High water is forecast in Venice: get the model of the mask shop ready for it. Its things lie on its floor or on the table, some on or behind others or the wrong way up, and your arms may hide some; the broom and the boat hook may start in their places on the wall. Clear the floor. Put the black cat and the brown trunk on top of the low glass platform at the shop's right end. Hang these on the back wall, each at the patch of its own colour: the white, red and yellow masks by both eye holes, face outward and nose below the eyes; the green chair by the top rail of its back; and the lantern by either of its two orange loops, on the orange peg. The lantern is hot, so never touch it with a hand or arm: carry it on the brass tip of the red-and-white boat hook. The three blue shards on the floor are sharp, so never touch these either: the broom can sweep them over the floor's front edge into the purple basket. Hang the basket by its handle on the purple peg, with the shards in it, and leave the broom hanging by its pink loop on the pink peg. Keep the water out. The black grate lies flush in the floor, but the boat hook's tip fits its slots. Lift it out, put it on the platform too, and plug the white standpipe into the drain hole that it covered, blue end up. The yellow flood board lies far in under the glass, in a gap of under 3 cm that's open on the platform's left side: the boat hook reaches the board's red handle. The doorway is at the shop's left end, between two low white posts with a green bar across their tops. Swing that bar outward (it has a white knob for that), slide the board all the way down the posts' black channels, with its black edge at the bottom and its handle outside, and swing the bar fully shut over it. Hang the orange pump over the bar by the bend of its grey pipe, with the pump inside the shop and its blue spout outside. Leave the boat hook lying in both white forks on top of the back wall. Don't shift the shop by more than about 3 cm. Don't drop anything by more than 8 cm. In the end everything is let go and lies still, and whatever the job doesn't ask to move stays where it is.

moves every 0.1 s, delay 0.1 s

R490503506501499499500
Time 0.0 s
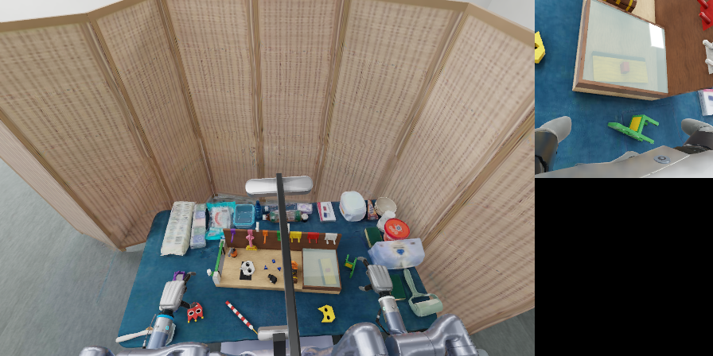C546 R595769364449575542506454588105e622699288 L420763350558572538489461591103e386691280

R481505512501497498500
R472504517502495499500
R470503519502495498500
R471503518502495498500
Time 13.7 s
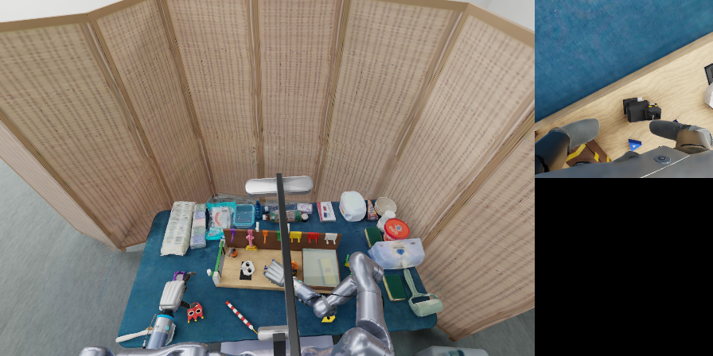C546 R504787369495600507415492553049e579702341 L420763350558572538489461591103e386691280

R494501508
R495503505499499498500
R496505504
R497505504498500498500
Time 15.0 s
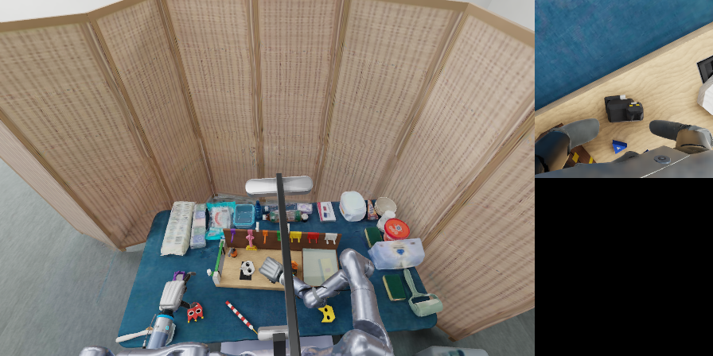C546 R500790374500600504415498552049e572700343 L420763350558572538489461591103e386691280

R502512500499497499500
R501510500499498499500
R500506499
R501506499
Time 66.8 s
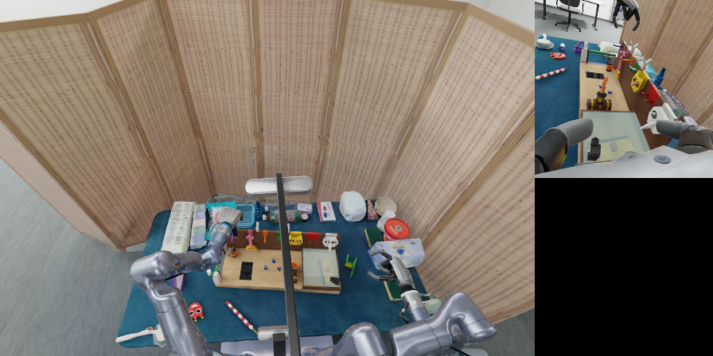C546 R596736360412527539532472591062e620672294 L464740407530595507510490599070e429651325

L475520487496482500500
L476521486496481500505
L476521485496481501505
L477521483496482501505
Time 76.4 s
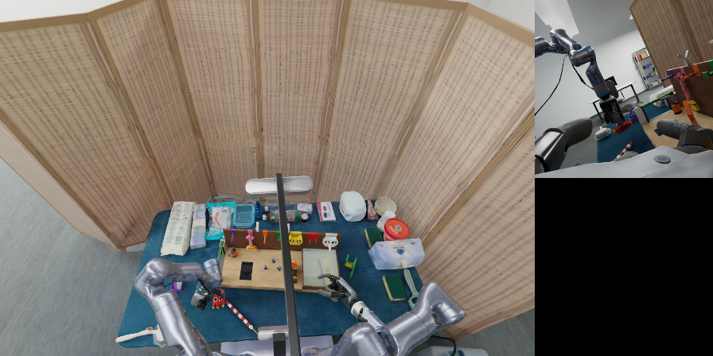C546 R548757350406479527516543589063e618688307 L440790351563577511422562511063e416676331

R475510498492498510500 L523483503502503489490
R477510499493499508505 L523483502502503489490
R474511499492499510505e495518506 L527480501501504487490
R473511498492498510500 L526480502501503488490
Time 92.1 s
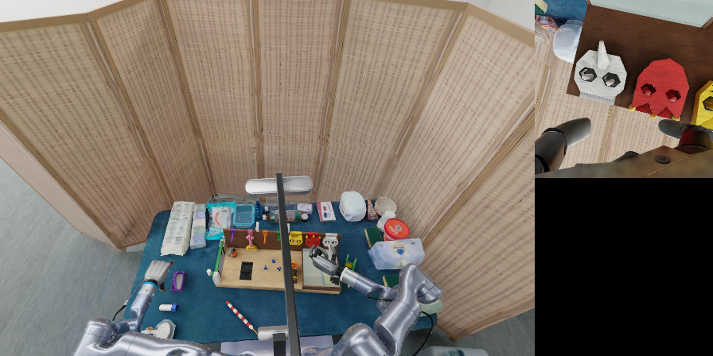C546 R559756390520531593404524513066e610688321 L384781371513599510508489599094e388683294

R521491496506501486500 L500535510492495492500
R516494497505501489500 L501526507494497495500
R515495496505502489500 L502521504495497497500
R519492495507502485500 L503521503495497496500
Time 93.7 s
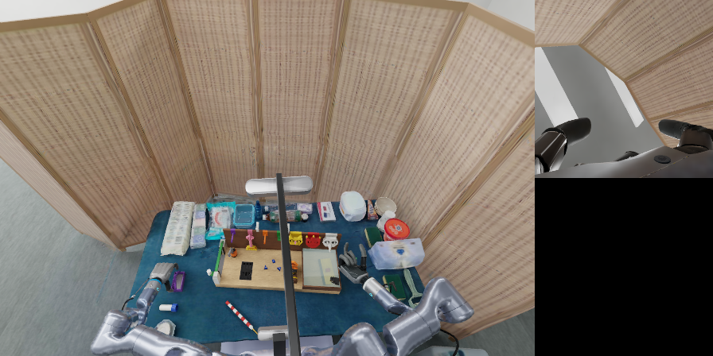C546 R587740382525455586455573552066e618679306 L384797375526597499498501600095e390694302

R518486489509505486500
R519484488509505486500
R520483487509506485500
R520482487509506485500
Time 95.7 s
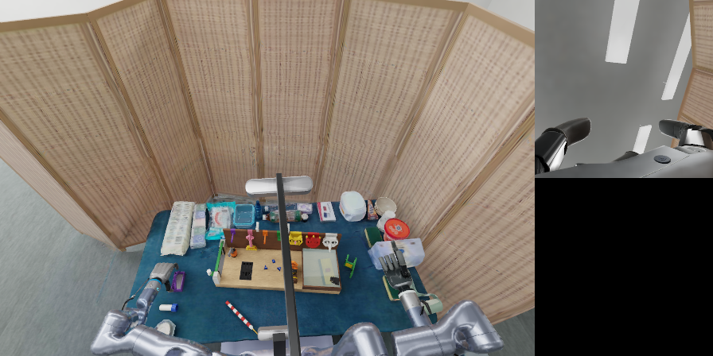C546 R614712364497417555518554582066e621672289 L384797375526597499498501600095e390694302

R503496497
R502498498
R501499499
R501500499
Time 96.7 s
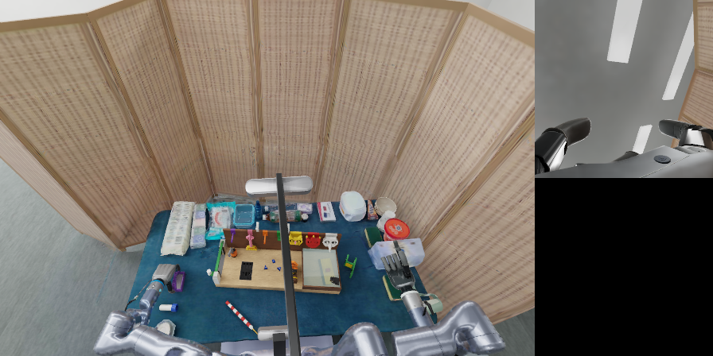C546 R615711363496416555520553583067e621671288 L385801375525597499498502600095e391697302

L501504501
L501505502
L501506502
L501506501
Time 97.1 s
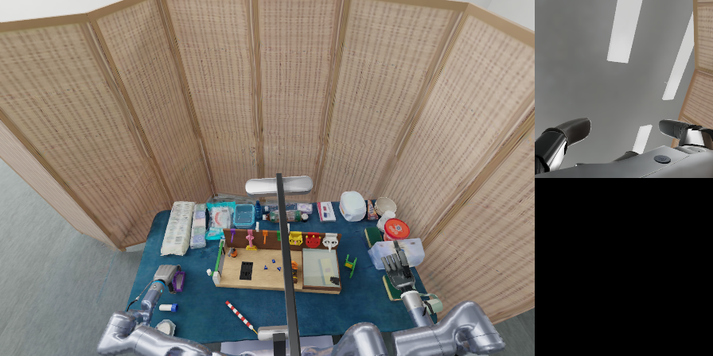C546 R615711363496416555520553583067e621671288 L386803375525597499498502600095e391700302

L501503501
hold
hold
hold
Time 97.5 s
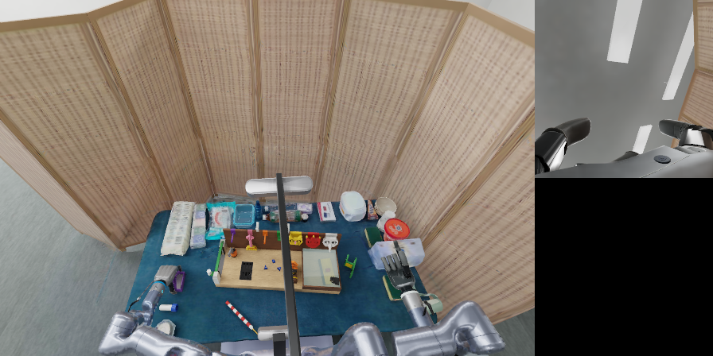C546 R615711363496416555520553583067e621671288 L386805375525597499498502600095e392701303

hold
L500500501500500501460
L500500500500500501460
L502500500500500499460
L501500500500500500460
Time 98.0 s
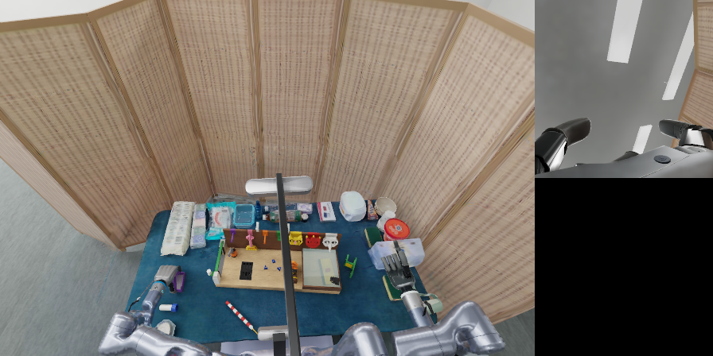C546 R615711363496416555520553583067e621671288 L386805375525597499498502600084e392701303

L499500500500500501460
hold
hold
hold
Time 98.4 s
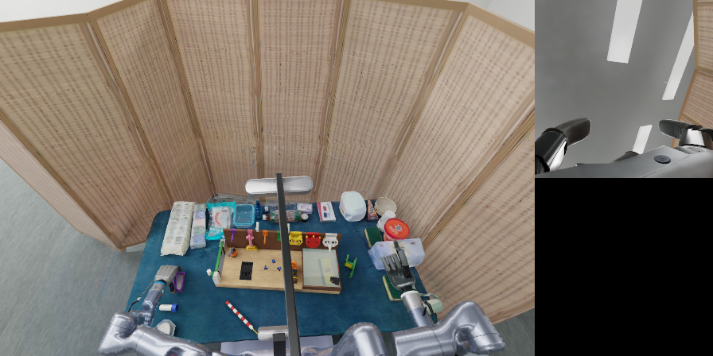C546 R615711363496416555520553583067e621671288 L386805375525597499498502600084e392700302

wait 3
L500493500
L500486500
L501480499500503499490
L503478497500506498490
L510474490501512497490
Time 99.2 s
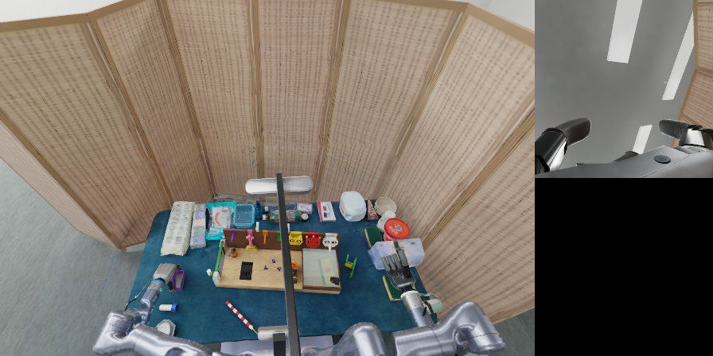C546 R615711363496416555520553583067e621671288 L387799375526596498500502600084e391695302

L517472482502516496490
L523473477502518496490
L527475475502518495490
L529481478502517495490
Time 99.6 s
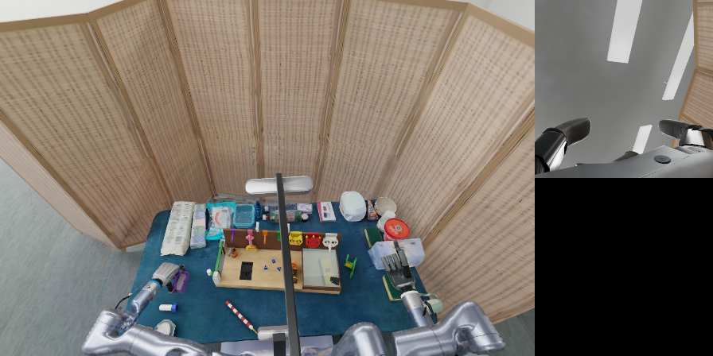C546 R615711363496416555520553583067e621671288 L395787368532595495523498597084e390687300

L527486480502515495490
L522490485501512496490
L523492487501512497490
L528493486502513497490
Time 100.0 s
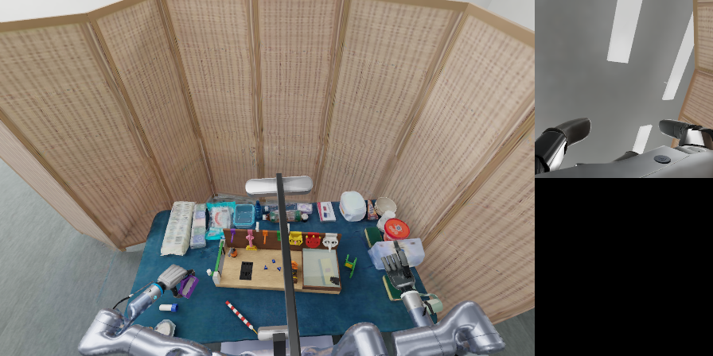C546 R615711363496416555520553583067e621671288 L407781361537592490542493591084e390685300

L526495488502512496490
L527497489501512496490
L530498489502513497490
L529499490502512497490
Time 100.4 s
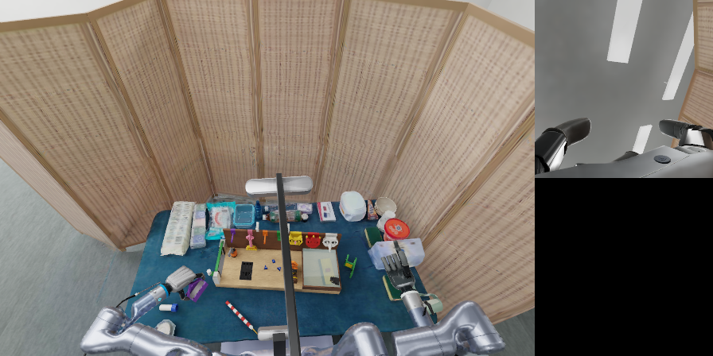C546 R615711363496416555520553583067e621671288 L418779357539591486557488581084e390686302

L531501491501512497490
L534502492502513498490
L532502492502513498490
L533503492502513498490
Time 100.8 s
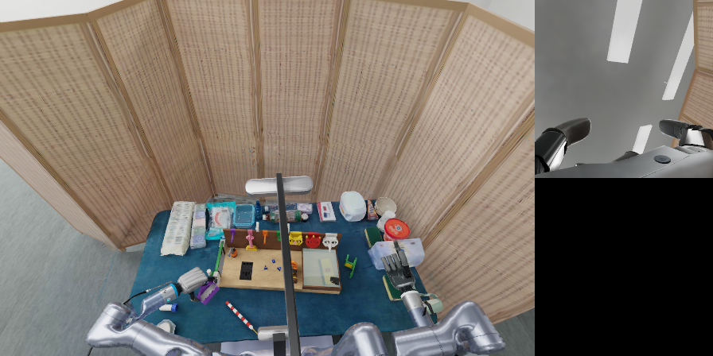C546 R615711363496416555520553583067e621671288 L431779355539590482570484570084e392688305

L534504494502513499490
L535504495502513499490
L536505495502513500490
L537506496502512500490
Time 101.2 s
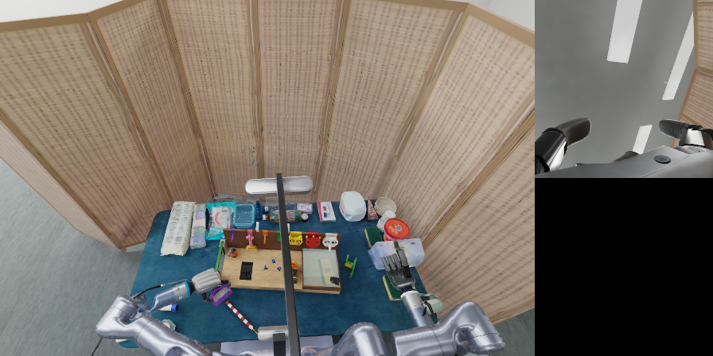C546 R615711363496416555520553583067e621671288 L445781353536591478581481555084e395690311

L537505496502512500490
L523503497501508500490
L523504498501508501490
L530506499502511502490
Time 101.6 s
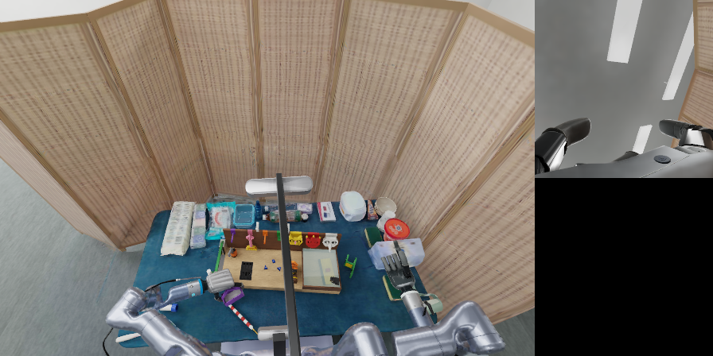C546 R615711363496416555520553583067e621671288 L457783353532591475588480543084e399692317

L538506498502513502490
L525504498501508502490
L524504499501508502490
L530507500502510504490
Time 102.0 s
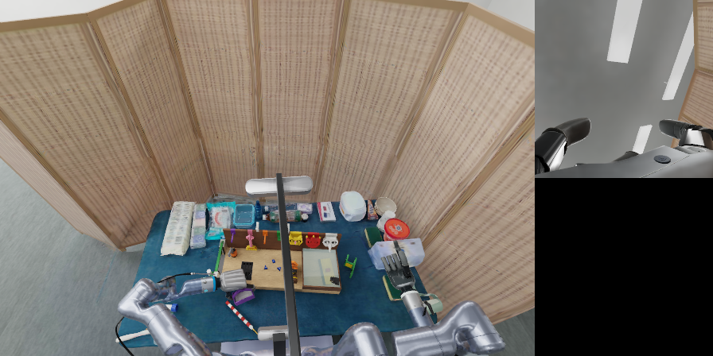C546 R615711363496416555520553583067e621671288 L469784353526593473594482530084e404692323

L537507500502512504490
L523504499501508502490
L522507500502508503490
L528511502502510506490
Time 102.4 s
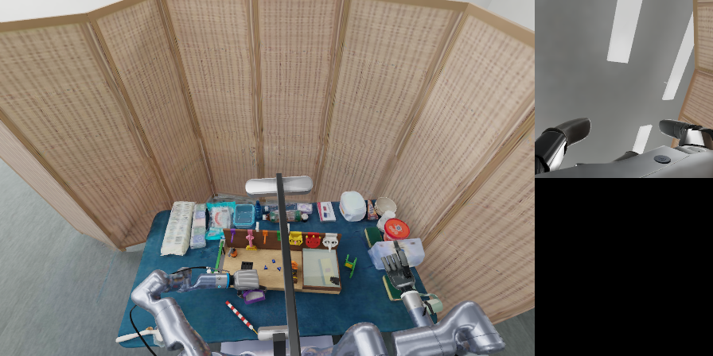C546 R615711363496416555520553583067e621671288 L480787354518595473598486517084e412693330

L533510501502512505490
L524513504502510505490
L516516504501508506490
L512514504501507505490
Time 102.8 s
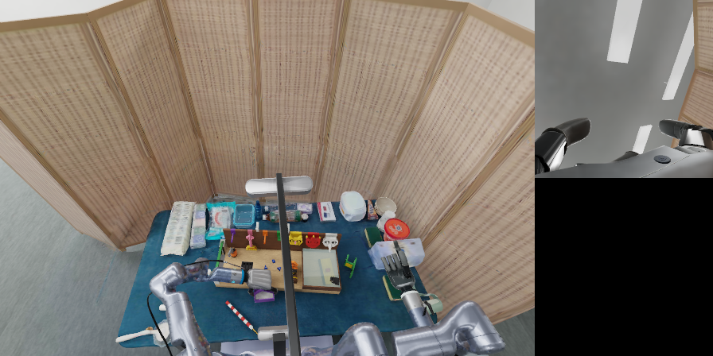C546 R615711363496416555520553583067e621671288 L491791355507596472600493503084e423694336

L510511503502506503490
L506507502501503502490
L502507501500502502490
L501508503501503502490
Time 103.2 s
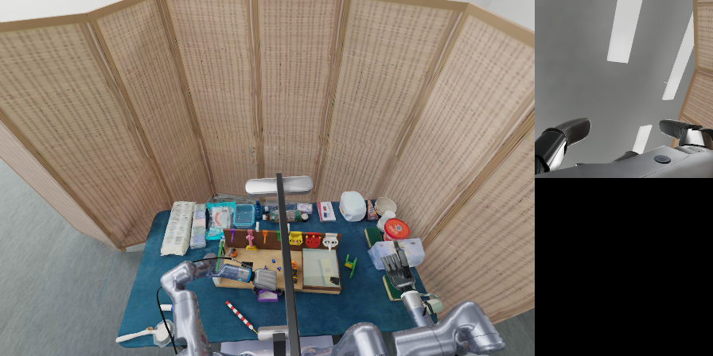C546 R615711363496416555520553583067e621671288 L495794357502596473600497496084e430697338

L501508502500503502490
L501507502
L500508502501502501490
L501508501501502501490
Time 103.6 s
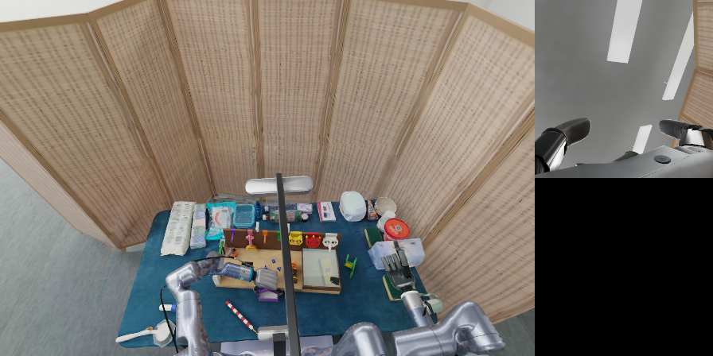C546 R615711363496416555520553583067e621671288 L496797358499596473600499494084e433700339

L501506501
L500503500
hold
hold
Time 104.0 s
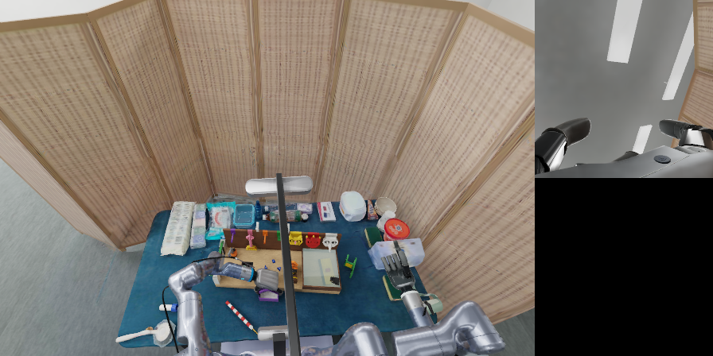C546 R615711363496416555520553583067e621671288 L496799358499596474600499493084e434701339

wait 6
L500503503501501502490
L500505506502501502490
L500507506
L500508504
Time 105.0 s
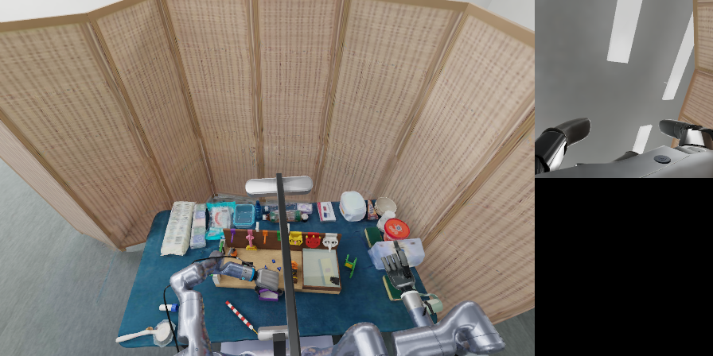C546 R615711363496416555520553583067e621671288 L496800359496597475600502491084e435702339

L500508502
L499507502
L499507502
L499507502
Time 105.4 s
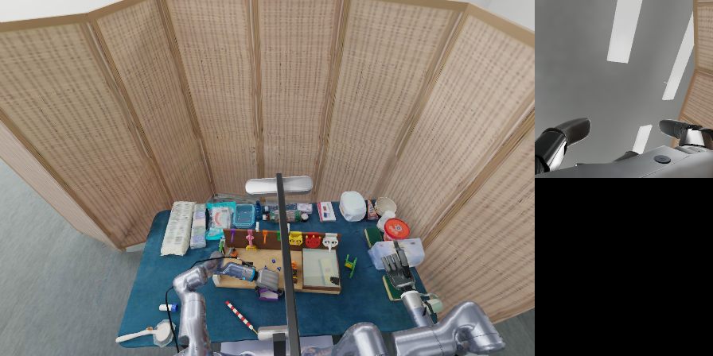C546 R615711363496416555520553583067e621671288 L496803360496597476600502491084e437706338

L500505501
L500502501
L499501500
L499500500
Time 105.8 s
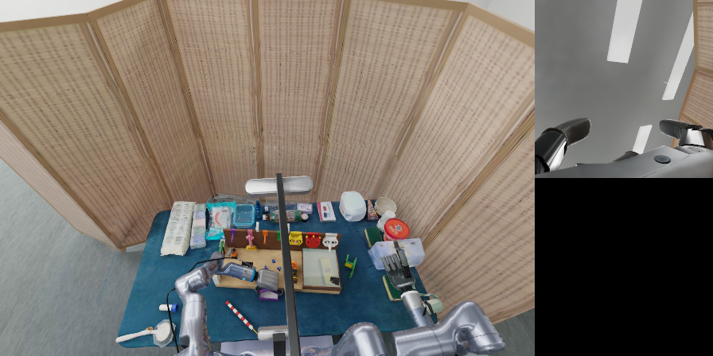C546 R615711363496416555520553583067e621671288 L496805361496597476600502491084e438708338

hold
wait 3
L500500500500499500517
L500500500500499500517
L500500500500500500513
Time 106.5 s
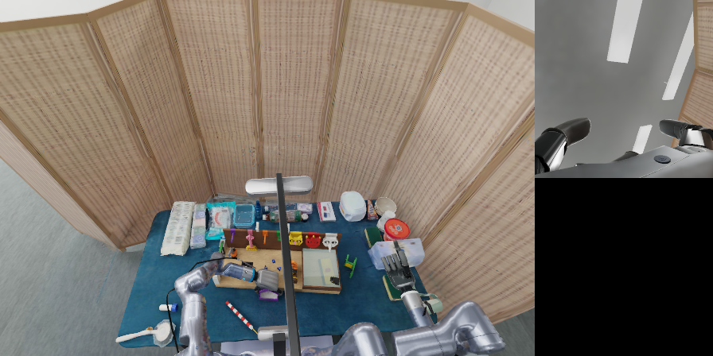C546 R615711363496416555520553583067e621671288 L496805361496597475600502492084e437708338

L500500501500500500505
hold
hold
hold
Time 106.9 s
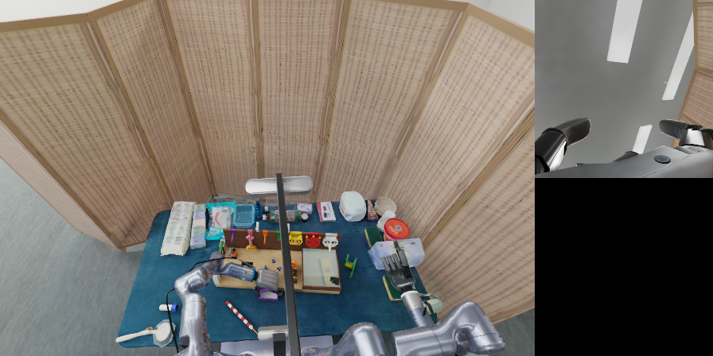C546 R615711363496416555520553583067e621671288 L496805361496597475600502492089e437707338

L501490502
L502479505
L499474513504501500500
L496476518508503499500
L490484525510503499500
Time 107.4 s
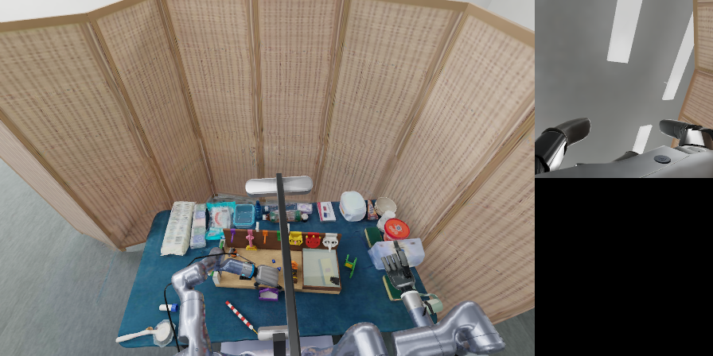C546 R615711363496416555520553583067e621671288 L495798364496598479600503490089e436701339

L486492530512503500500
L483495531512503500500
L482495530513503500491
L482496531516503499491
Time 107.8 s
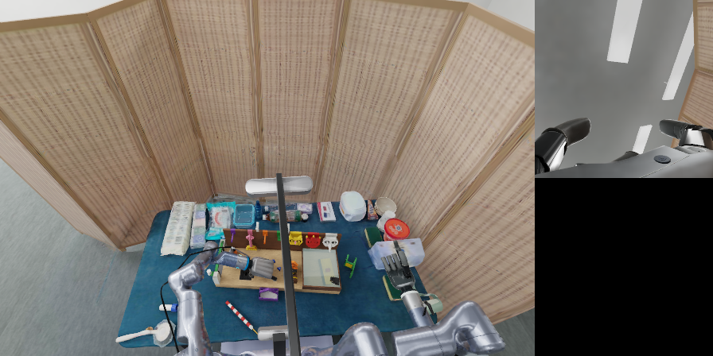C546 R615711363496416555520553583067e621671288 L489794375495600497599505486089e434700339

L486496523512502499500
L486494521512501499480
L486491523517502499481
L485488521518501498476
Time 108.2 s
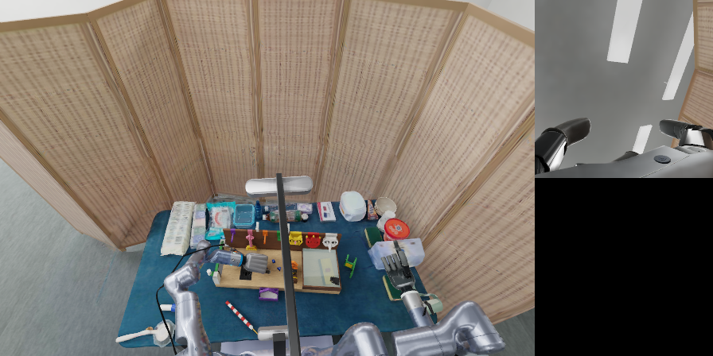C546 R615711363496416555520553583067e621671288 L482792386495598519598508483070e430700338

L488486517517500497482
L491485515517499497481
L493484513518499496487
L495483512518498496492
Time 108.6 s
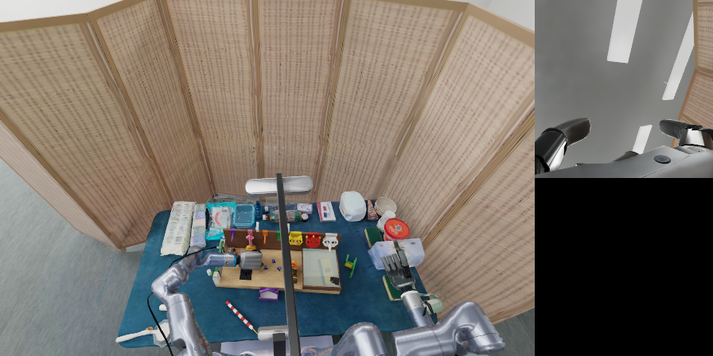C546 R615711363496416555520553583068e621671288 L478786393498589546598511483037e421697335

L496483511517497496500
L499483512517497496500
L500484513517496497500
L500490512514496497500
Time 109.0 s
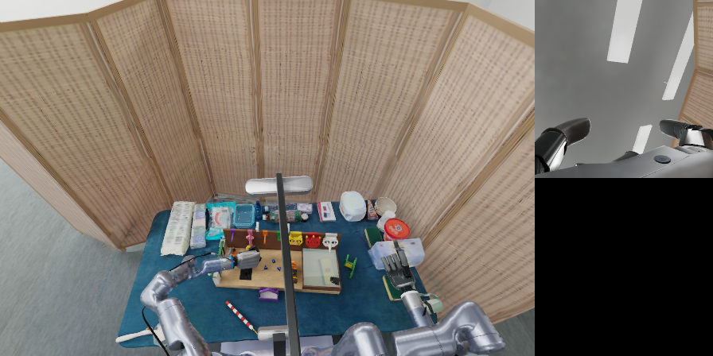C546 R615711363496416555520553583068e621671288 L476779399499572569599512489030e413699330

L502495508509497497500
L501498507506498498500
L500498507505498499500
L499500507505499499500
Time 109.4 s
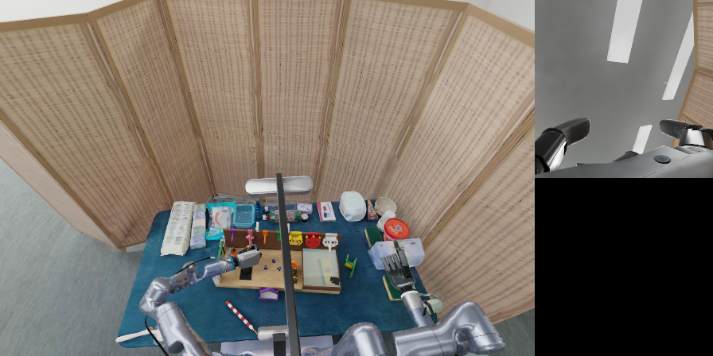C546 R615711363496416555520553583068e621671288 L476777402498562579599511494030e411703327

L500501507504499499500
L500502507504498500500
L500501506504498499500
L499501503
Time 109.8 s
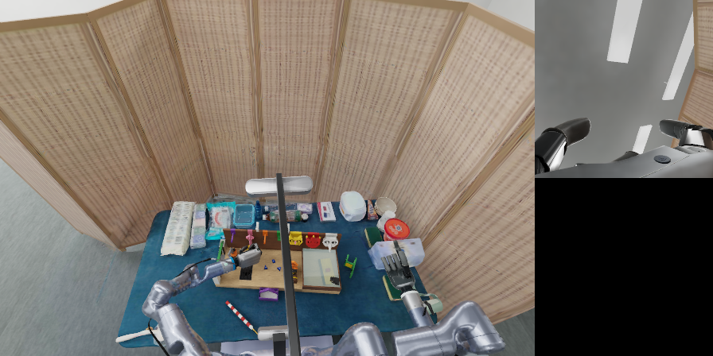C546 R615711363496416555520553583068e621671288 L476778404497556583599512496030e412707326

hold
hold
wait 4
L499503506
L499506509
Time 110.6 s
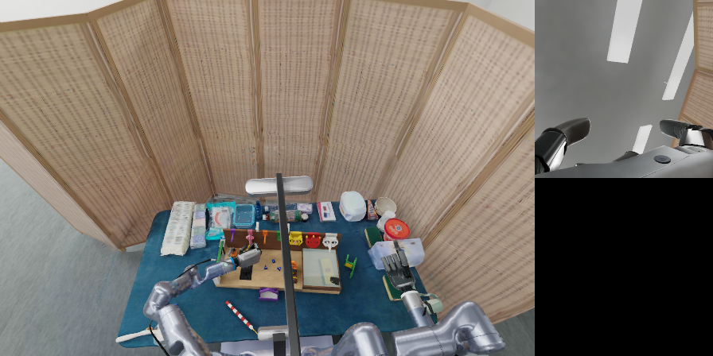C546 R615711363496416555520553583068e621671288 L476778405496555583599510497030e412709326

L500506508500501501500
L501505506
L501503504
L501504503
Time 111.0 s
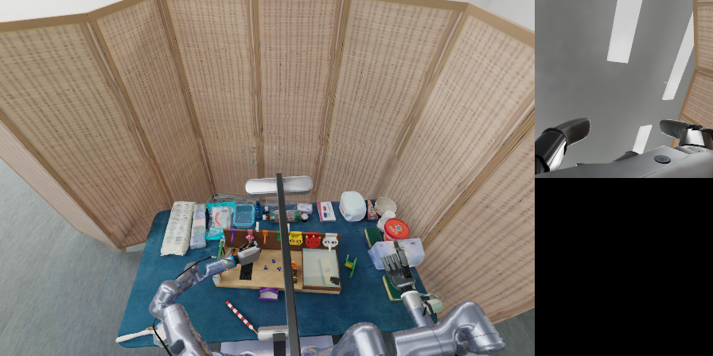C546 R615711363496416555520553583068e621671288 L476780409496556583599510497030e415711328

L501505504
L500505505
L500504505
L501503502
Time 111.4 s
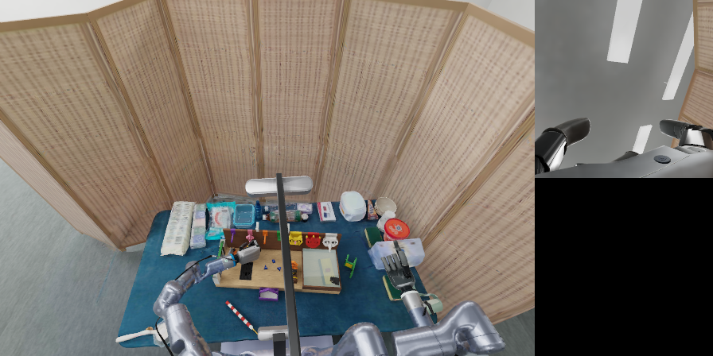C546 R615711363496416555520553583068e621671288 L475781411496556583599510497030e418713328

hold
hold
hold
hold
L500500500500501500471
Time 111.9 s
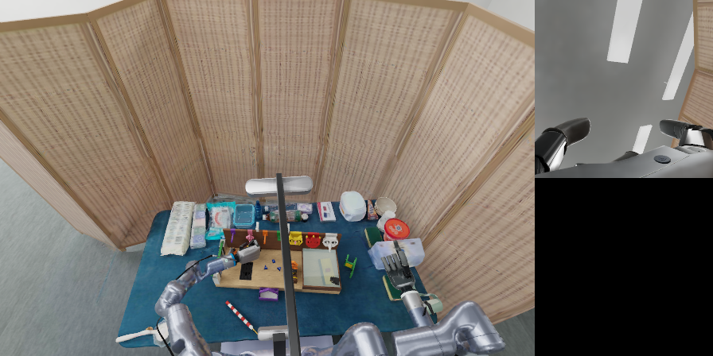C546 R615711363496416555520553583068e621671288 L476782411496556583599511497030e419714328

L500500500500501500471
L500500500500500500492
L500500500500500500492
L500500500499500500492
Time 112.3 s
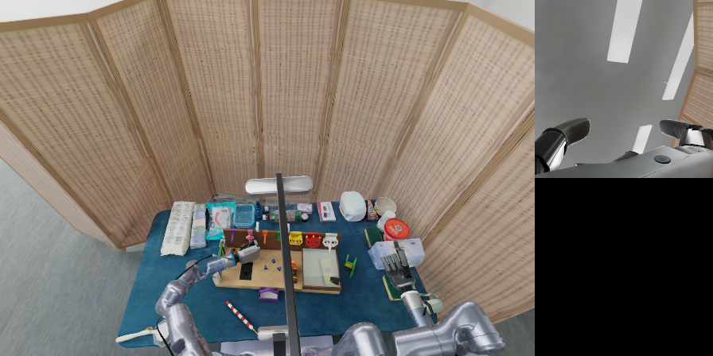C546 R615711363496416555520553583068e621671288 L476782411497555583599511496012e419714329

hold
hold
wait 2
L500497498
L500495495
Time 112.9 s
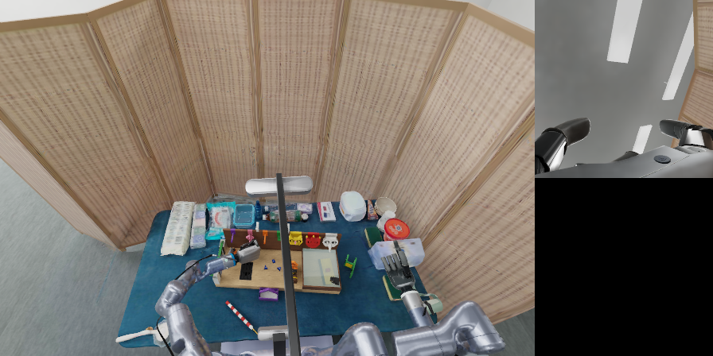C546 R615711363496416555520553583068e621671288 L476782411497556583599511496012e418713328

L498496487
L496498481
L496500478500500499492
L495501478501500499492
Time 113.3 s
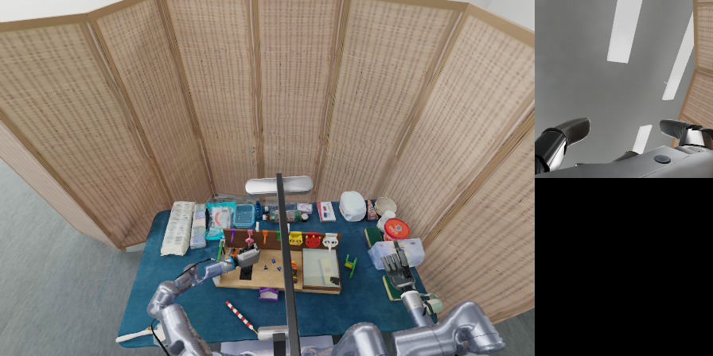C546 R615711363496416555520553583068e621671288 L475781405497555583599512496012e413711326

L510502483503497499492
L525502488503496499492
L526502490501497498492
L519502492500497499492
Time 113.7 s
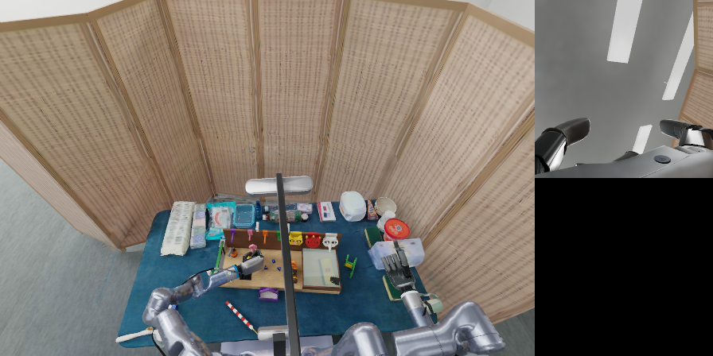C546 R615711363496416555520553583068e621671288 L480781399495551586599512499012e410713322

L516502493500497499492
L518500493500498498492
L514501495500497499492
L509501496
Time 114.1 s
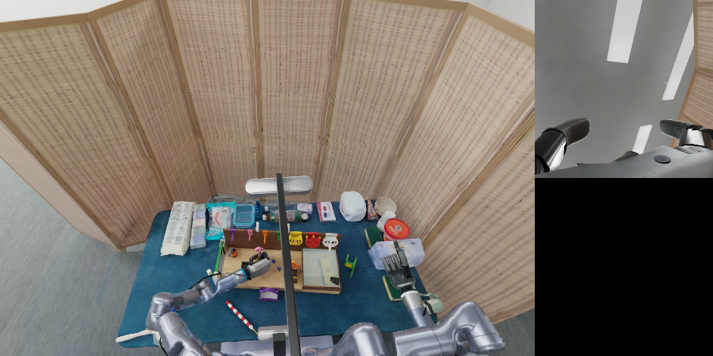C546 R615711363496416555520553583068e621671288 L487782396493550586599512502012e410717320

L507501496
L506501498500498499492
L507502498
L507502497500498499492
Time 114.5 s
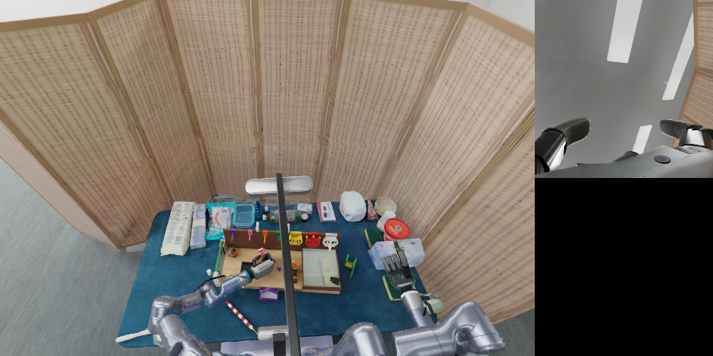C546 R615711363496416555520553583068e621671288 L490783395490549586599512504012e411720318

L506501497
L505502497
L503501499
L501500501
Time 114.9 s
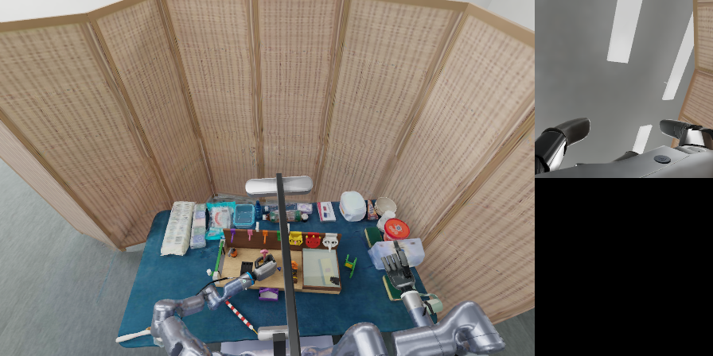C546 R615711363496416555520553583068e621671288 L492783394490549587599512505012e412723317

hold
hold
L499503501501497499492
L499507502502496498492
L499512500
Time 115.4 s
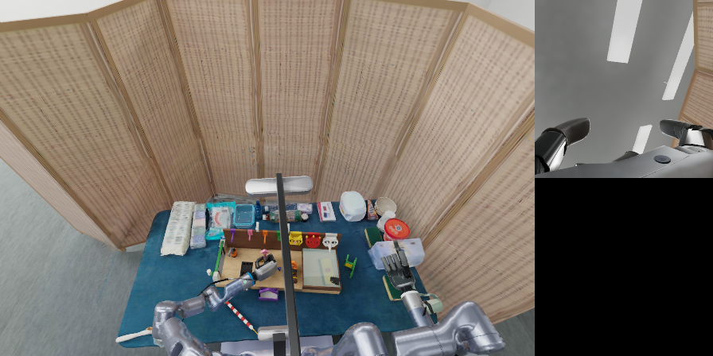C546 R615711363496416555520553583068e621671288 L493783394489548587599511507012e412724316

L499511501
L500508492500499501492
L500503484500498501492
L501500479
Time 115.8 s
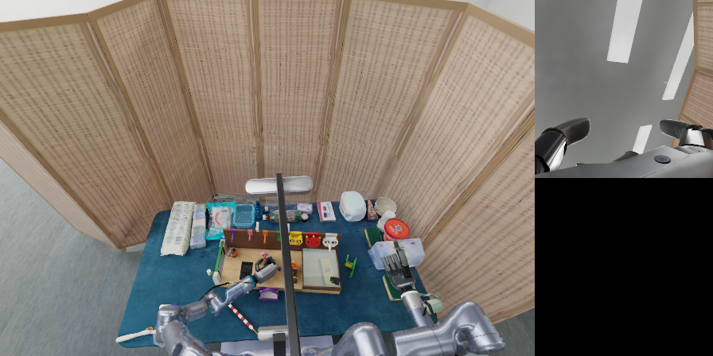C546 R615711363496416555520553583068e621671288 L492788392486547587599511510012e414729313

L501499480499498498492
L501500480
L501500480
L501500480
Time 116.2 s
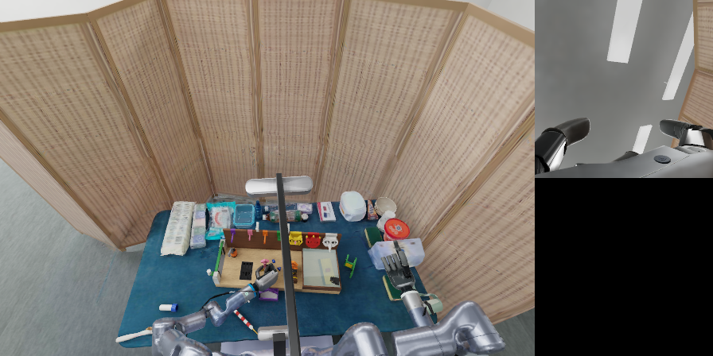C546 R615711363496416555520553583068e621671288 L493788384485547587599510512012e411732305

L502500479
L502501480495501500492
L502500482491502500492
L500499484489503500492
